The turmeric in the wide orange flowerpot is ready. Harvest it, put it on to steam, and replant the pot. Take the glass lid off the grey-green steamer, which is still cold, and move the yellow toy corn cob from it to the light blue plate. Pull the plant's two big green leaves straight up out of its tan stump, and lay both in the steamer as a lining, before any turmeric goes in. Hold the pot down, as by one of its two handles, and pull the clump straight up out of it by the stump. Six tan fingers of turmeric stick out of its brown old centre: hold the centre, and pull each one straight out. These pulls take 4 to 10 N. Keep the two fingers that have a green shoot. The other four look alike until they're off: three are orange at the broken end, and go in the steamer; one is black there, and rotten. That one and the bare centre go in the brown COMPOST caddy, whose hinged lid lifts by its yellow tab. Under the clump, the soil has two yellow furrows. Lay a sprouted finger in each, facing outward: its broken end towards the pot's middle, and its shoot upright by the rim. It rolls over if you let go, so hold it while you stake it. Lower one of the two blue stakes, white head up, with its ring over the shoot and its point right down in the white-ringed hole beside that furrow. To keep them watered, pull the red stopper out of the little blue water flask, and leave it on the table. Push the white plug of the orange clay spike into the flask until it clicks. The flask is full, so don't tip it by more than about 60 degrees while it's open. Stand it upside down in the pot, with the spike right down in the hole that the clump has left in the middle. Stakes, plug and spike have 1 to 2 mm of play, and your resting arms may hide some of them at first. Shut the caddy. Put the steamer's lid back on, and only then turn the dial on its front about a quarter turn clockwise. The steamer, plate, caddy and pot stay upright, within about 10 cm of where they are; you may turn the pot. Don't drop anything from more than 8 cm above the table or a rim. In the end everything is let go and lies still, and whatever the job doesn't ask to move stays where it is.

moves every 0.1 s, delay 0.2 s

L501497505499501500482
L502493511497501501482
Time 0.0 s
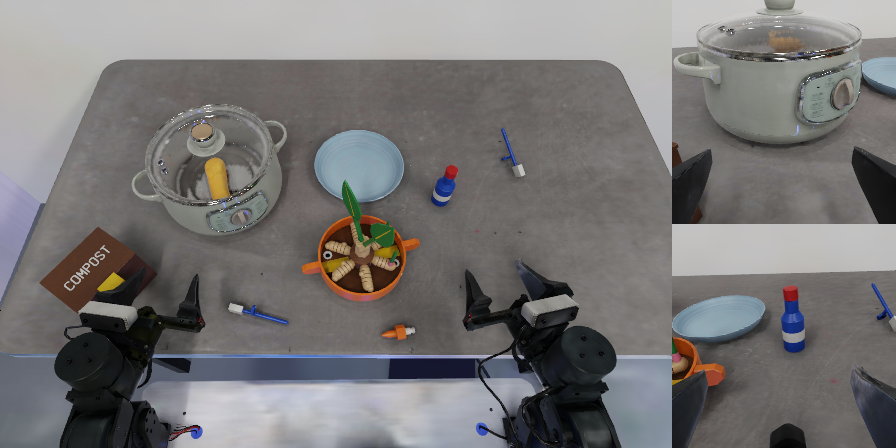C562 R564650312475521595597512523089 L432653311514523596599500485088

L506480523497503502489
L508468533497504503500
L509461544496505503500
L510460549494506504500
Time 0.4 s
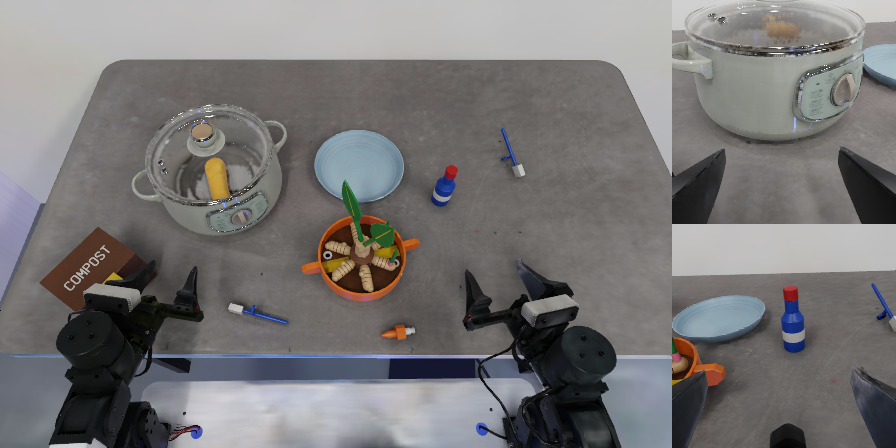C562 R564650312475521595597512523089 L433653316517532593599499483071

L511462550492506504500
L513465549490507504500
L510475542490507504500
L508484535490507503500
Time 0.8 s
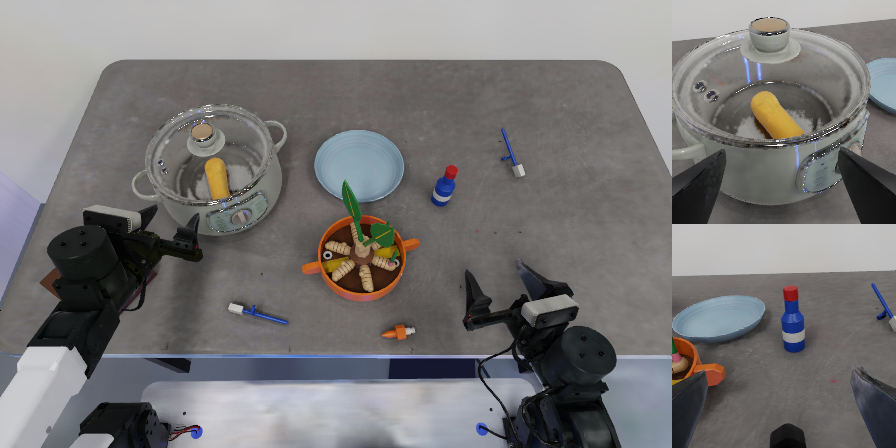C562 R564650312475521595597512523089 L436638335520542589597501477071

L506489526492505503500
L504492525492505503500
L502496525492505503500
L502498523493505502500
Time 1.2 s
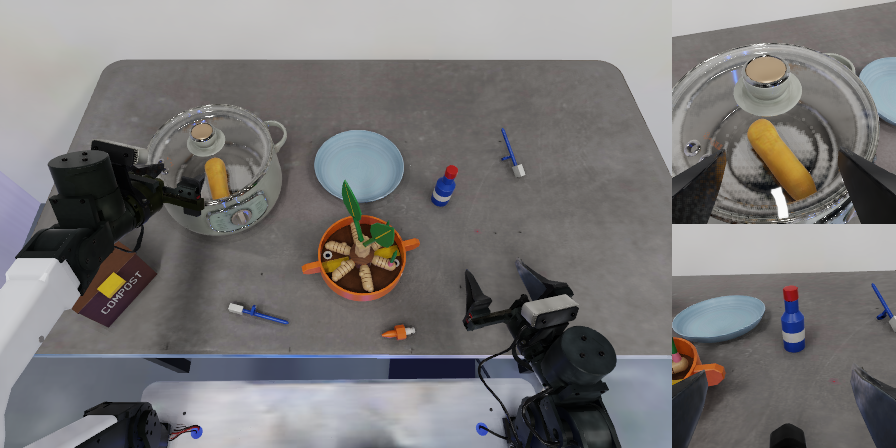C562 R564650312475521595597512523089 L438633347524552582596501472071

L502499514496504501500
L502498511497503501500
L501498512497503501500
L501499512496503501500
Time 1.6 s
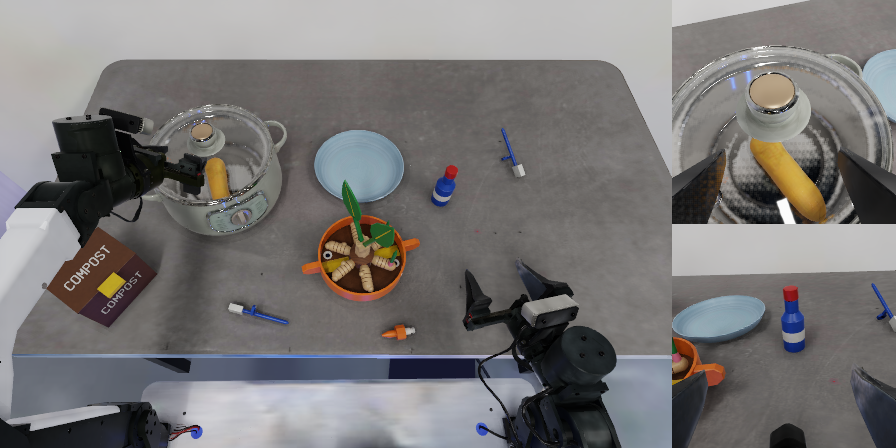C562 R564650312475521595597512523089 L438632355526560576595501468071

L501500510497503501500
L501500509498503501500
L501499509498503501500
L502499509498503500500
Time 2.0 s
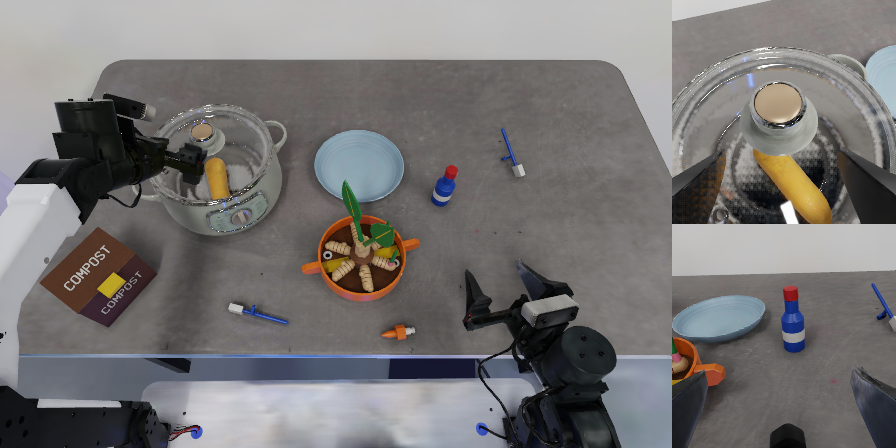C562 R564650312475521595597512523089 L437632359526564573594500466071

L502499509498503500500
L501499506
L501499503
L502499502
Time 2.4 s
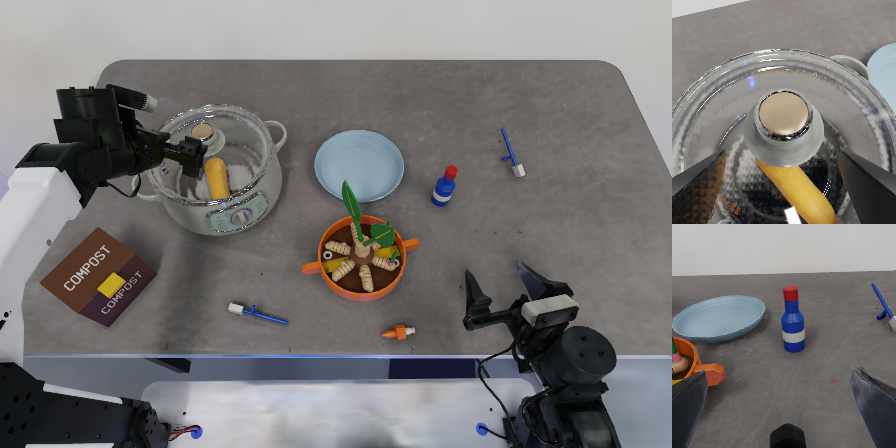C562 R564650312475521595597512523089 L437632362527566570593500464071

L502498502
L502499502
L502499502
hold
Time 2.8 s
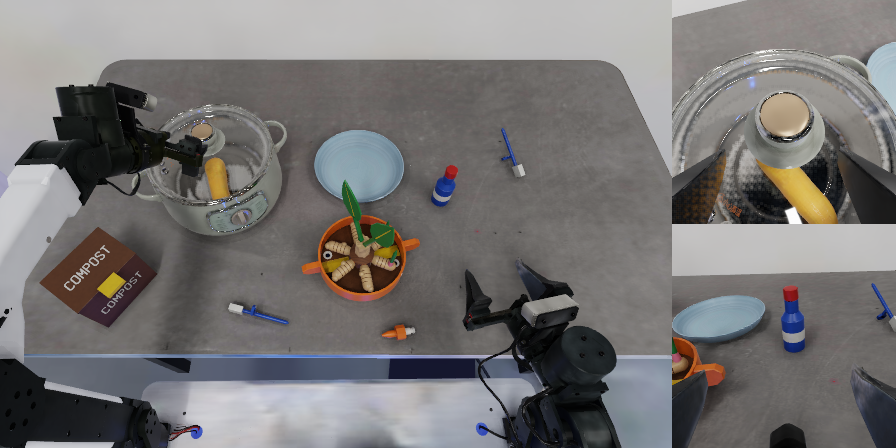C562 R564650312475521595597512523089 L437632362528566570593500463071

hold
hold
hold
L502502502
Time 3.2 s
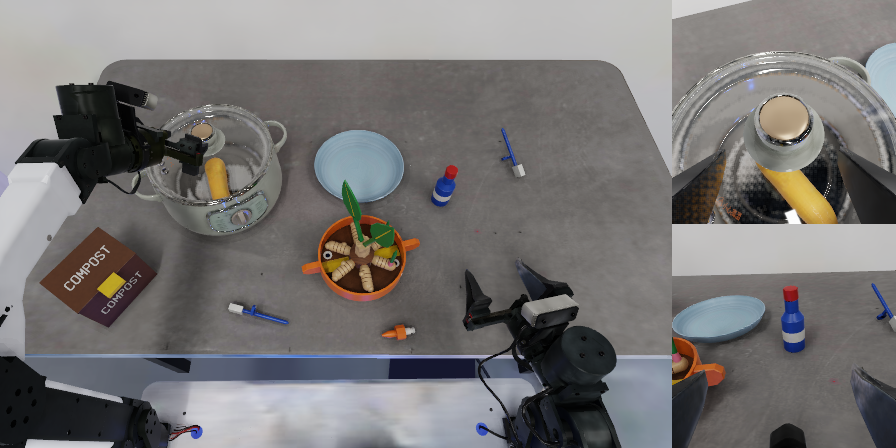C562 R564650312475521595597512523089 L437632363528566570593500463071

L503504505
L505508511
L505509514
L504507512
L502505510
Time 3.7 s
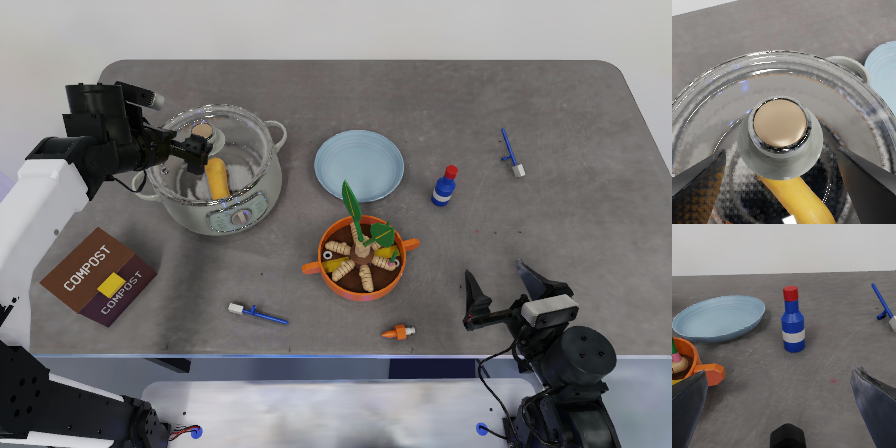C562 R564650312475521595597512523089 L439634365529566569592499462071

L502504510
L502504509
L502503508
L501503508
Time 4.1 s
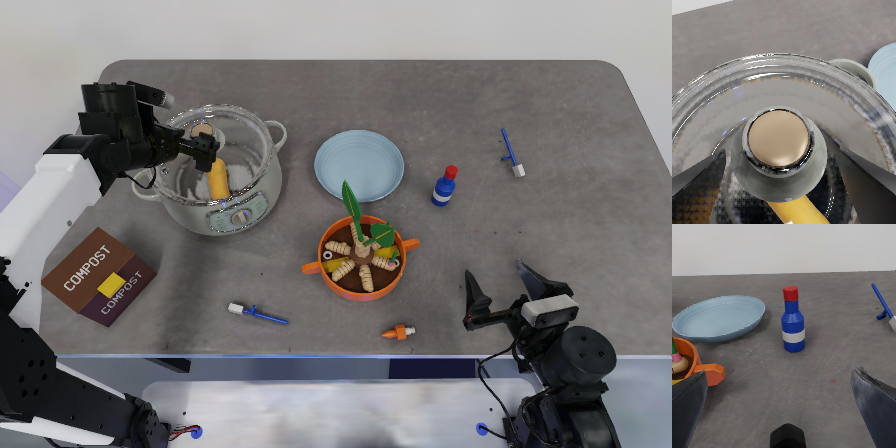C562 R564650312475521595597512523089 L441637368529566569592499461071

L501504508
L501504508
L500502506
L499500504
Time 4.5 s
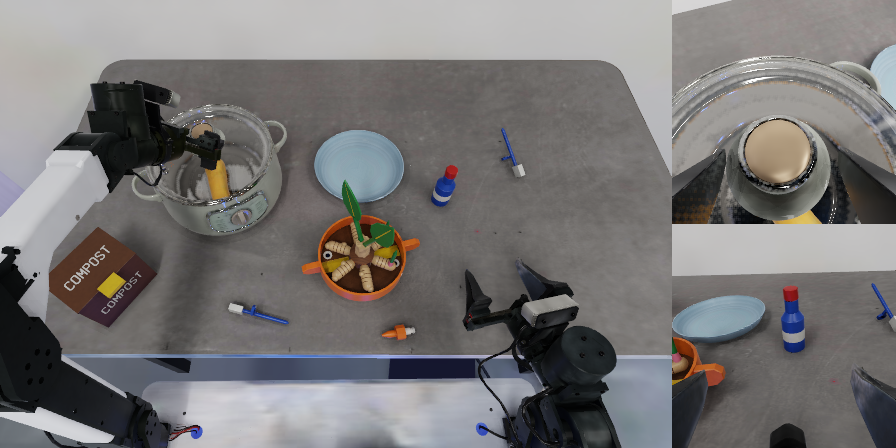C562 R564650312475521595597512523089 L442639370529566569592499461071

L499499502
L499499502
L498500502
L498500502
hold
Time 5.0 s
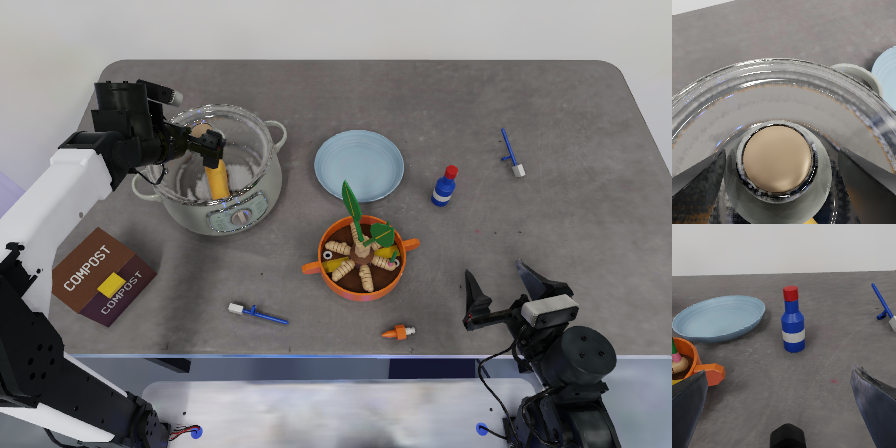C562 R564650312475521595597512523089 L442639371529566569592499462071

hold
hold
hold
L500500500500500500460
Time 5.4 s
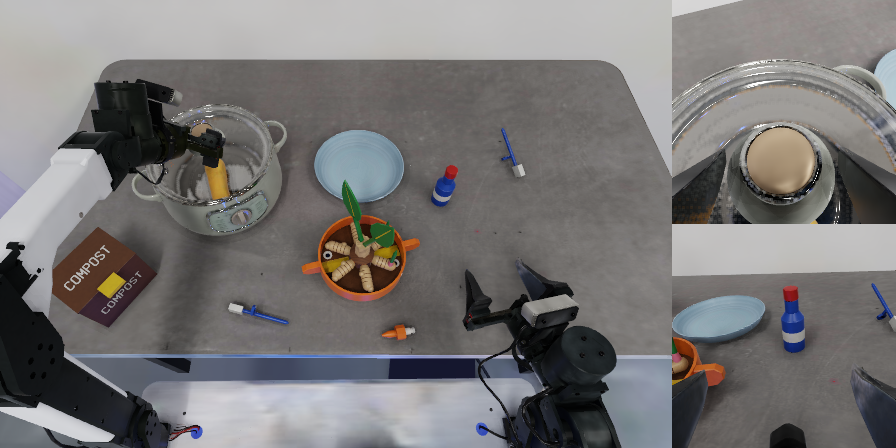C562 R564650312475521595597512523089 L442639372528566570593500462071

L500500500500500500460
L500500500500500500460
L500500499500500500460
L500500499500500500460
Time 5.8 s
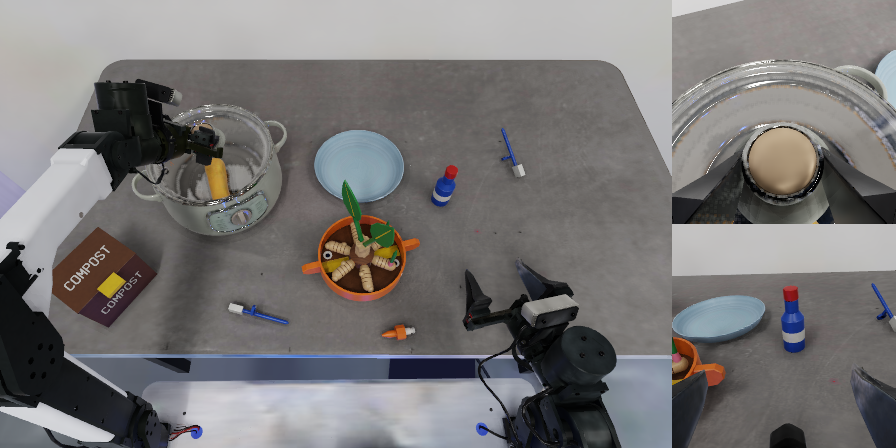C562 R564650312475521595597512523089 L442639372528566570593500463045

L500500500500500500460
L500496500
L500491499
L498483500
L496475501501499500490
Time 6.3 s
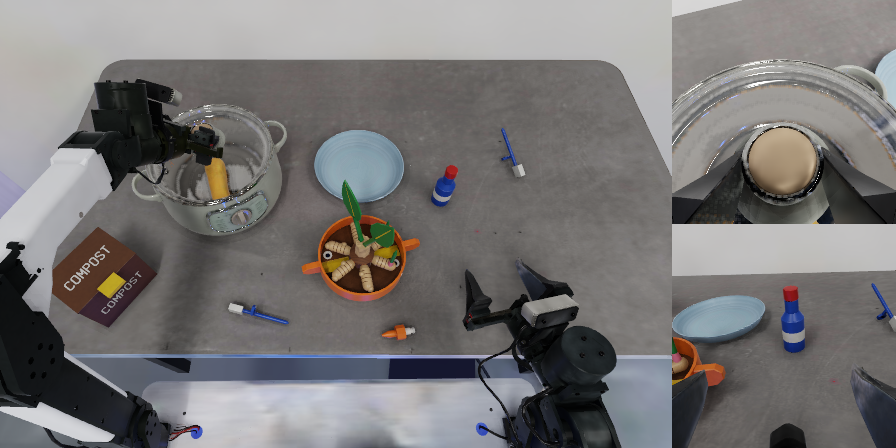C562 R564650312475521595597512523089 L442639372528566569593500463045

L489471504503498499490
L483468508505497499490
L474472511506495499490
L468479512506494499490
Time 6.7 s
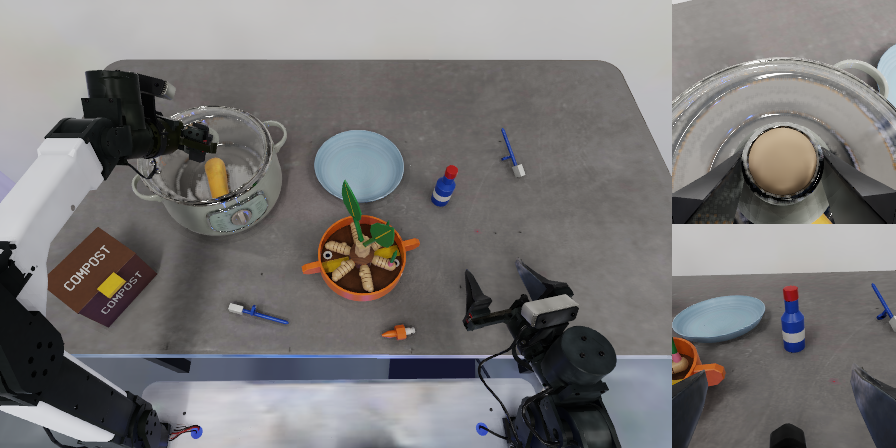C562 R564650312475521595597512523089 L438636370525570567594499465045

L467484512506494499490
L467484512506494499490
L467482513507495499490
L467481513507495499490
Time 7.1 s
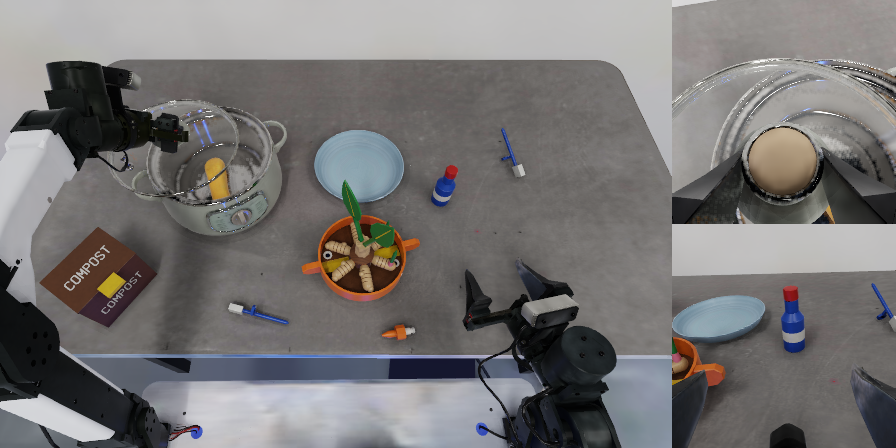C562 R564650312475521595597512523089 L425634372518570569597499476045

L467482513507495500490
L467482513507495500490
L467482513507495500490
L466482513506495500490
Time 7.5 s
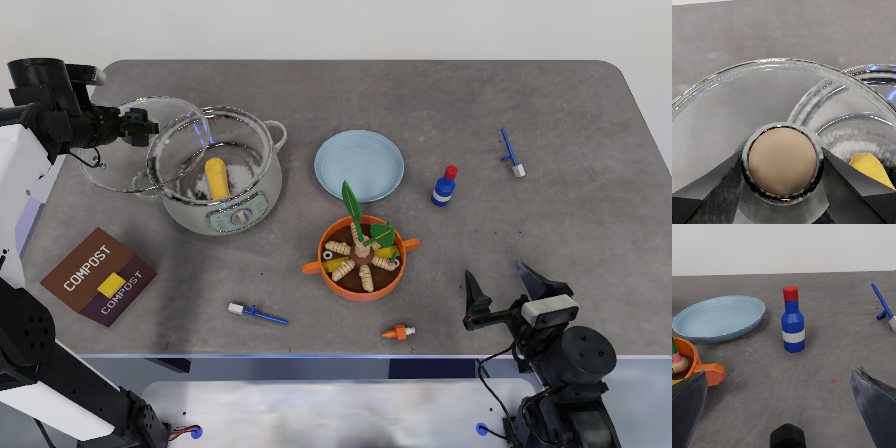C562 R564650312475521595597512523089 L412634374512570570599499485045

L466482513506494500490
L466483513507494501490
L465483513507494501490
L464482513507494501490
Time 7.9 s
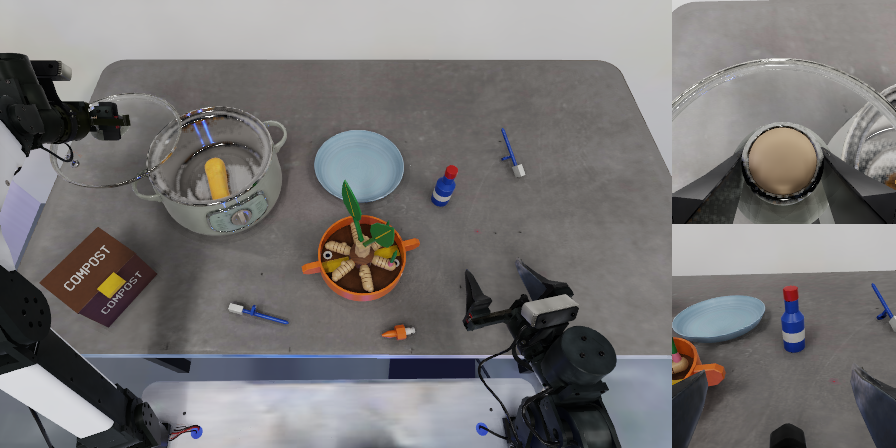C562 R564650312475521595597512523089 L397634377504570571600499496045

L463481513506494501490
L463482513506494501490
L467487512506494501490
L470491510506495501490
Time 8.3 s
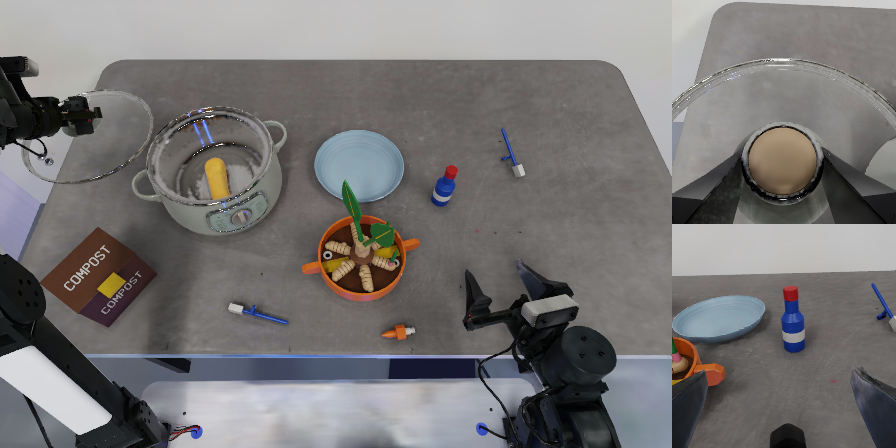C562 R564650312475521595597512523089 L382634380497570571600499506045

L478498510506496502490
L484503510507498502490
L492511510507500502490
L496517509507501502490
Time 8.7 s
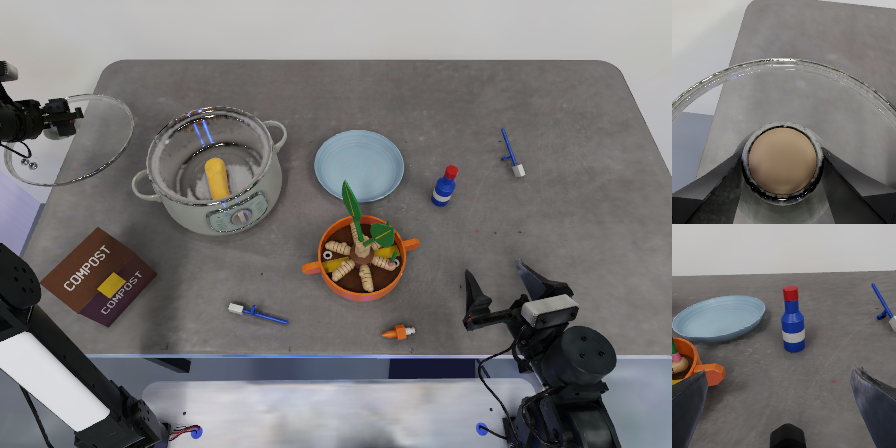C562 R564650312475521595597512523089 L373637380492571570599498513045

L498519509507501502490
L498517510508501502490
L497516511508501503490
L498516512508501503490
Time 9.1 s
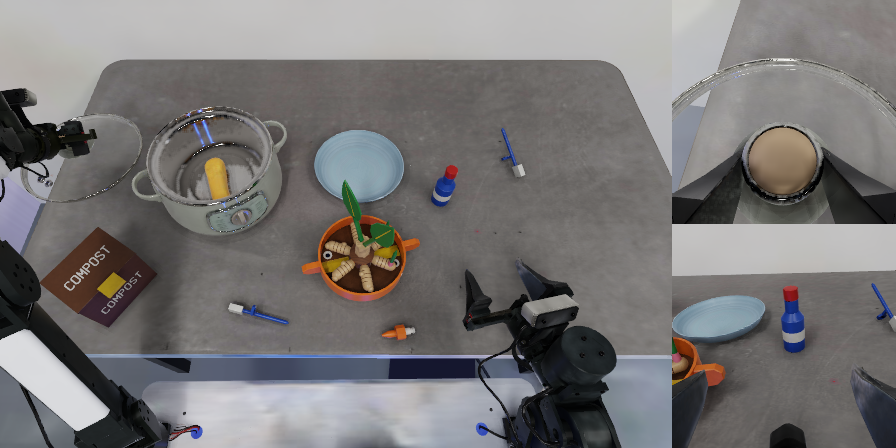C562 R564650312475521595597512523089 L372650380491571569599498514045

L498503512508501503490
L498500511508501503490
L497500512508501503490
L497503511507501502490
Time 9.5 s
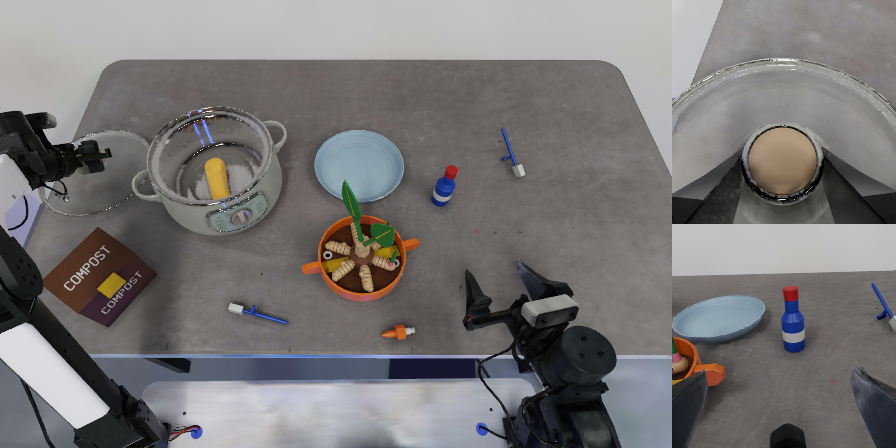C562 R564650312475521595597512523089 L372663379491572569599498515045

L498498510506501502490
L498494510507502502490
L498491511508502503490
L499494510507502502490
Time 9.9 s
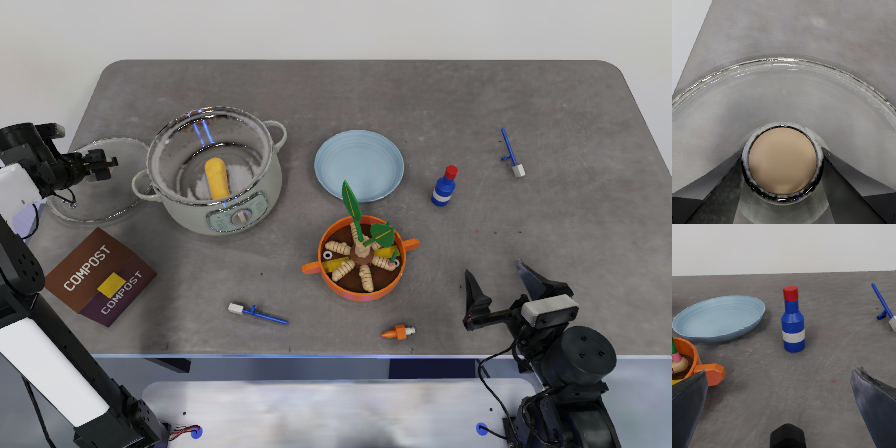C562 R564650312475521595597512523089 L372670379491571569599498515045

L499495509506501502490
L499497508505501501490
L500498507504501501490
L500500506503501501490
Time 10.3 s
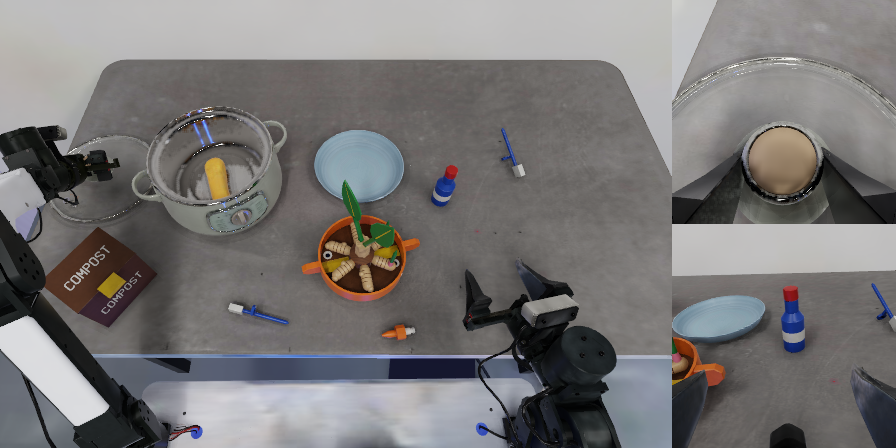C562 R564650312475521595597512523089 L371671381490568572599499515045

L501501504503501500490
L501500504
L501500503
L501500502
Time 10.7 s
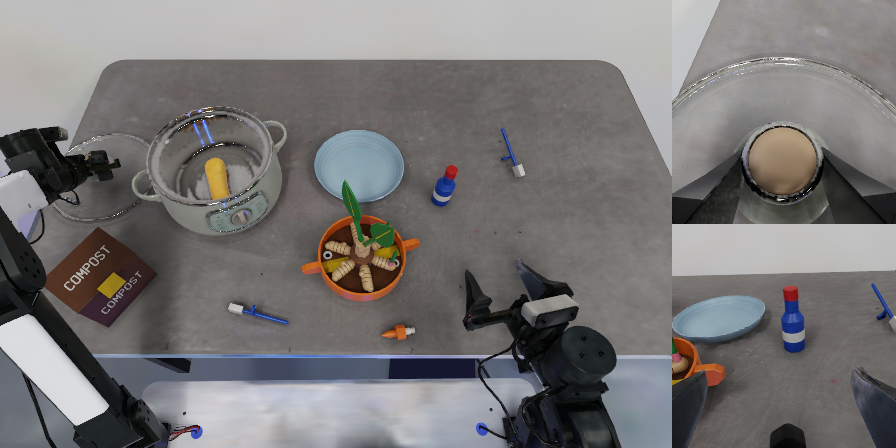C562 R564650312475521595597512523089 L371672382489567574599500514045

L501500502
L501500502
L501500502
L501500502
hold
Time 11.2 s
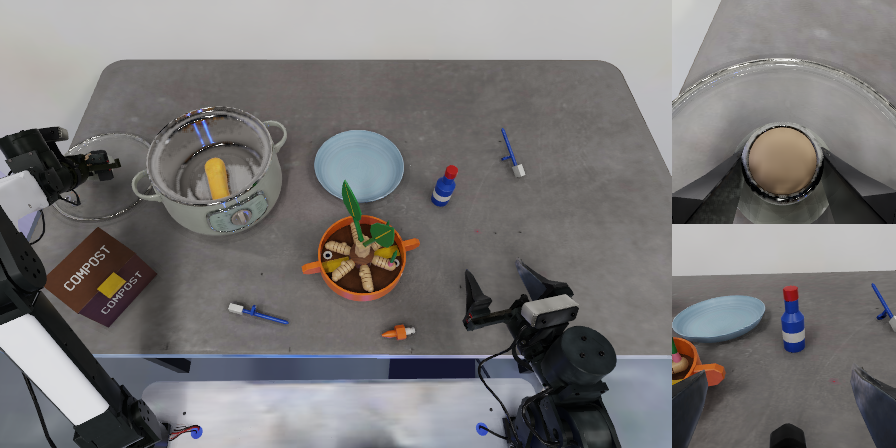C562 R564650312475521595597512523089 L371672382490566574599500514045

hold
hold
hold
L501500500500501500518
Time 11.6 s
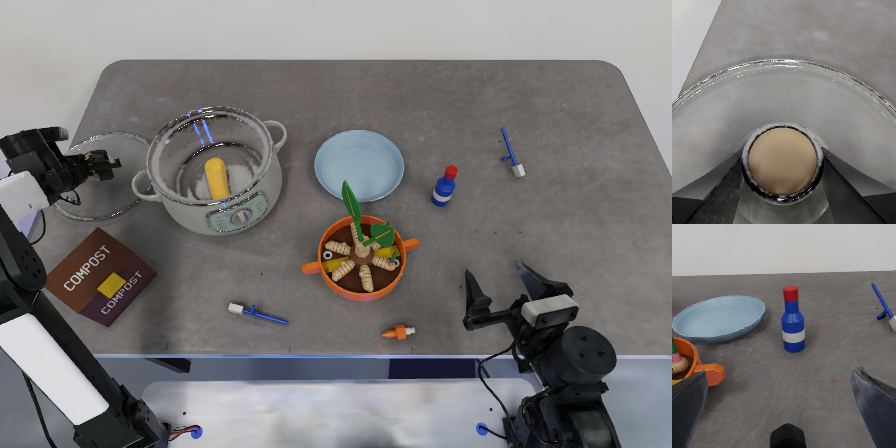C562 R564650312475521595597512523089 L371671383490566575599500514045

L501500500500501500518
L501500500500501500515
L498501499
L498501498
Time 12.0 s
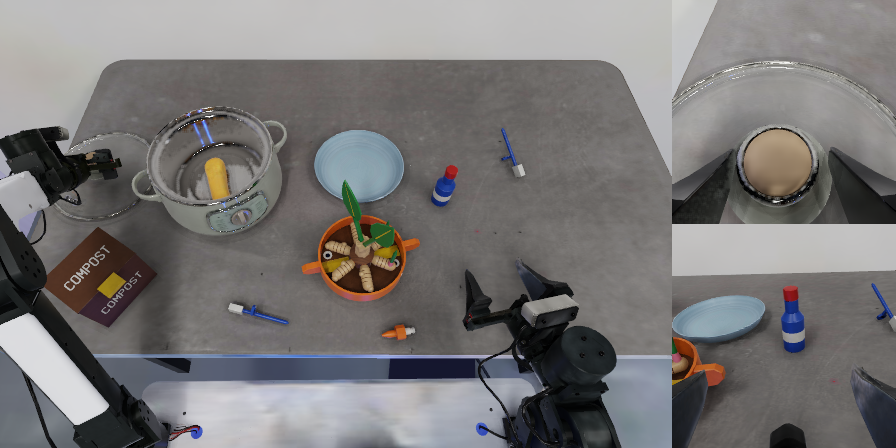C562 R564650312475521595597512523089 L371671383491565575599499513060

L498501498
L498501498
L499497495
L500494493
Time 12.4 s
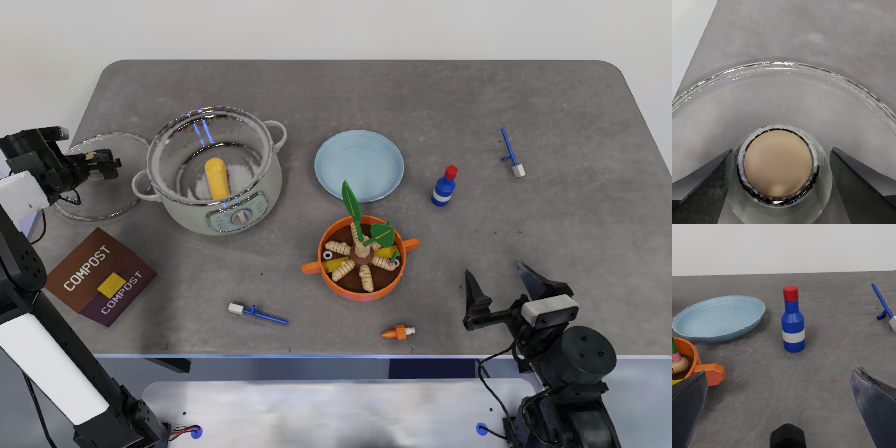C562 R564650312475521595597512523089 L371671383491565575599499512061

L502483487
L503474483499499500500
L511467481497499499500
L519464480495499497500
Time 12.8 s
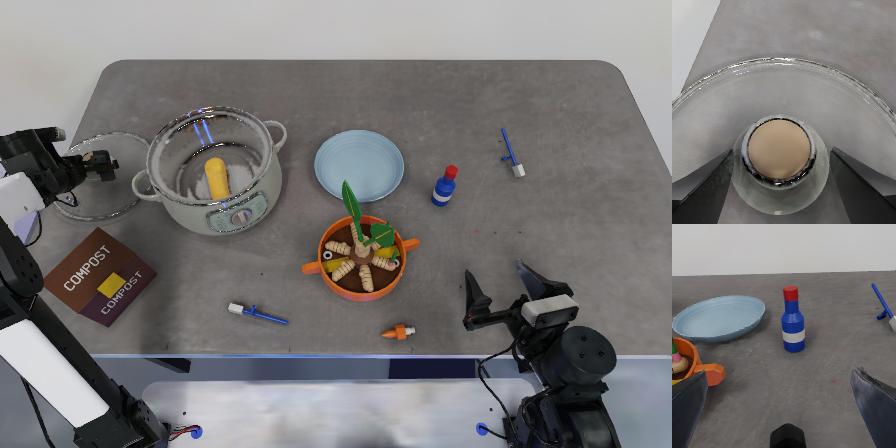C562 R564650312475521595597512523089 L371669380491566575599499513061

L532464482492499495500
L540464485490498493500
L545467487489498493500
L545471487488497493500
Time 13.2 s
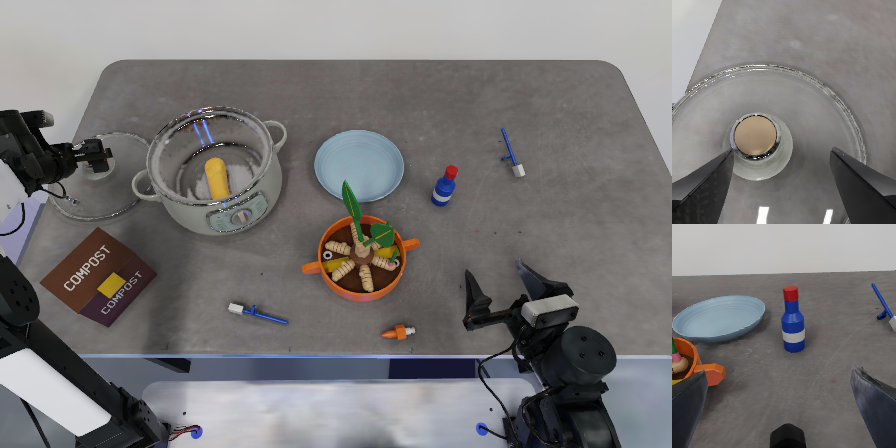C562 R564650312475521595597512523089 L377655374491570571599498514061

L542479488488496494500
L538484488489496495500
L525491490492497497500
L525493491493497498500
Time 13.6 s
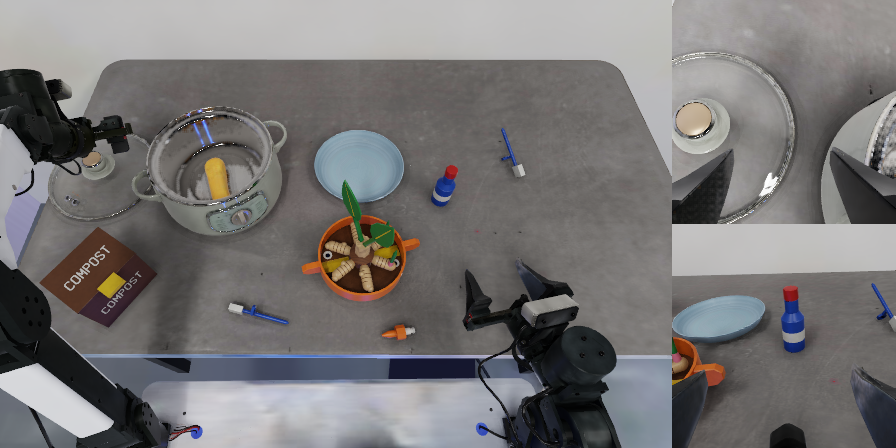C562 R564650312475521595597512523089 L397642371497580561598492516061

L529493491492497498500
L537494491491497498500
L536497490491497499500
L534503490491496500500
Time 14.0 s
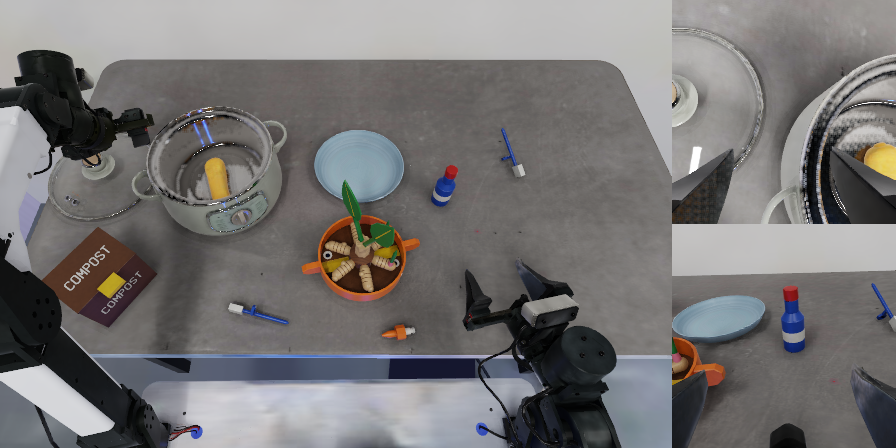C562 R564650312475521595597512523089 L406639369497584554598491519061

L532505490491496501500
L531511491492496501500
L531514491492497502500
L528514493493497503500
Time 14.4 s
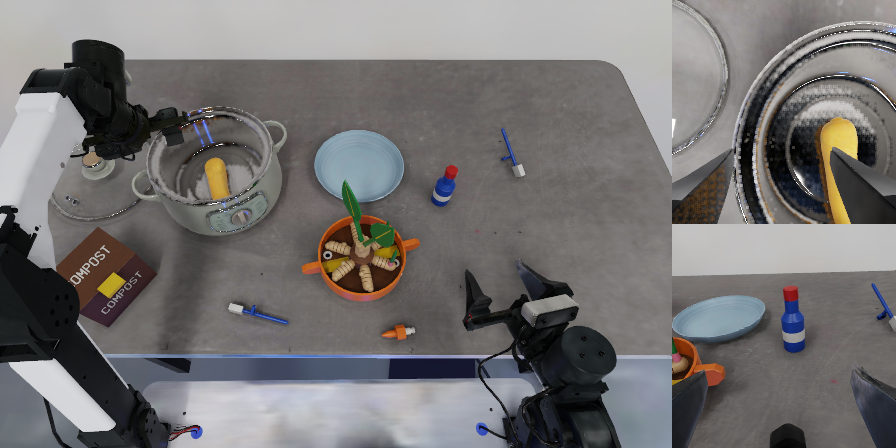C562 R564650312475521595597512523089 L422640366497590543597493522061

L523512493494497503500
L517509494496497502500
L509505496498497501500
L508504497498498501500
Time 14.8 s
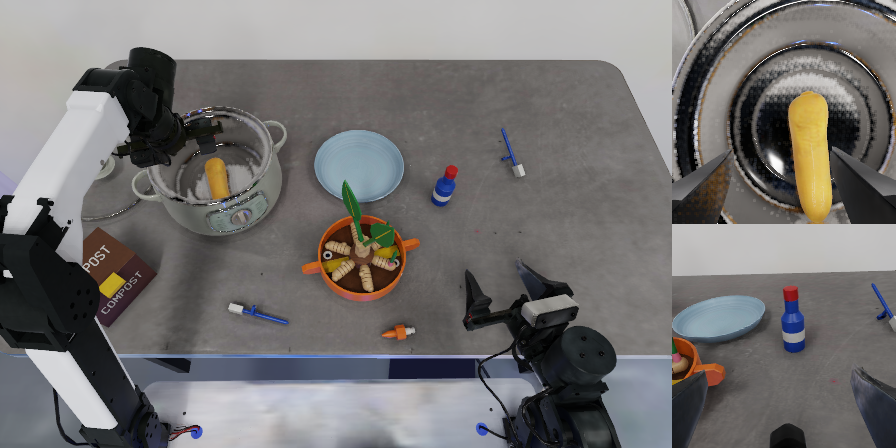C562 R564650312475521595597512523089 L433645364494593536597498524061

L508505497498498502500
L509505497498499502500
L507504497498499502500
L505503498
